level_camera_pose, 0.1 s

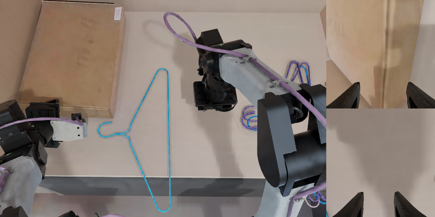R 130 764 318, 0 100 -3, 100 0 5, 32. L -271 726 289, 5 67 74, -4 74 -67, 49. Camera 836, 0 93 38, 100 0 0
R532691330500600497600500505032 L432681322505567574496574433049

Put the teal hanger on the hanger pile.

R523692327501600499600499501032 L432681322505567574496574433050
